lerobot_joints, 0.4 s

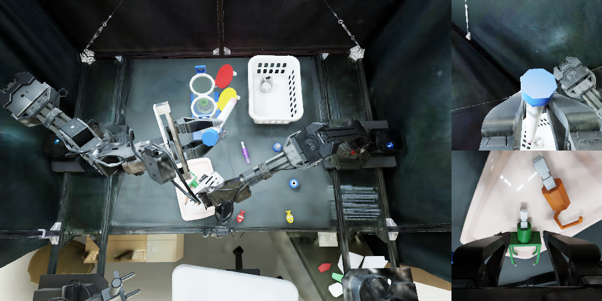R joints 23 45 -25 -27 60 -102, -158 98 30, 27 34 -90, -75 67 3, 43. L joints -36 -3 -14 75 55 -30, -128 0 535, 27 -96 -3, -76 -20 -61, 12. Camera -320 -10 1021, 29 0 -96, -1 -100 0
{"right_j1.pos": 23.5, "right_j2.pos": 44.7, "right_j3.pos": -25.1, "right_j4.pos": -26.8, "right_j5.pos": 59.6, "right_j6.pos": -101.8, "right_grip.pos": 71, "left_j1.pos": -36.0, "left_j2.pos": -3.0, "left_j3.pos": -14.3, "left_j4.pos": 74.8, "left_j5.pos": 54.8, "left_j6.pos": -29.8, "left_grip.pos": 20}

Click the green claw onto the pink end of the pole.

{"right_j1.pos": 22.6, "right_j2.pos": 45.9, "right_j3.pos": -25.5, "right_j4.pos": -27.2, "right_j5.pos": 58.4, "right_j6.pos": -101.8, "right_grip.pos": 72, "left_j1.pos": -36.0, "left_j2.pos": -3.0, "left_j3.pos": -14.3, "left_j4.pos": 74.8, "left_j5.pos": 54.8, "left_j6.pos": -29.8, "left_grip.pos": 0}
